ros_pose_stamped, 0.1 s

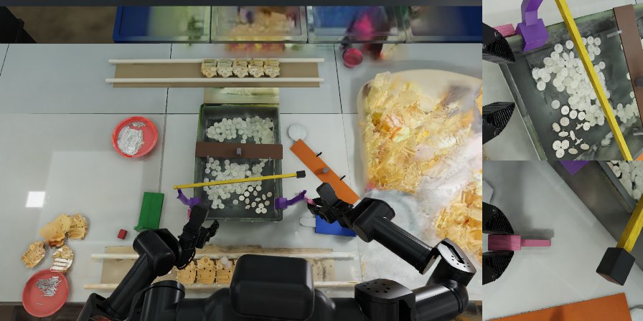R 386 -237 31, 38 33 -87, 64 -76 -1, 20. L 300 181 134, 51 -22 -83, -39 -92 0, 50. Camera 74 59 1389, 35 0 -94, 0 -100 0
right_pose: {position: {x: 0.3860, y: -0.2372, z: 0.0308}, orientation: {x: -0.907, y: -0.331, z: -0.243, w: 0.092}}
right_gripper: {position: 0.0197}
left_pose: {position: {x: 0.3001, y: 0.1805, z: 0.1336}, orientation: {x: 0.939, y: -0.188, z: 0.282, w: 0.058}}
left_gripper: {position: 0.0495}

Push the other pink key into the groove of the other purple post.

right_pose: {position: {x: 0.3889, y: -0.2378, z: 0.0537}, orientation: {x: -0.907, y: -0.330, z: -0.246, w: 0.091}}
right_gripper: {position: 0.0000}
left_pose: {position: {x: 0.3083, y: 0.1516, z: 0.1410}, orientation: {x: 0.925, y: -0.237, z: 0.285, w: 0.081}}
left_gripper: {position: 0.0499}
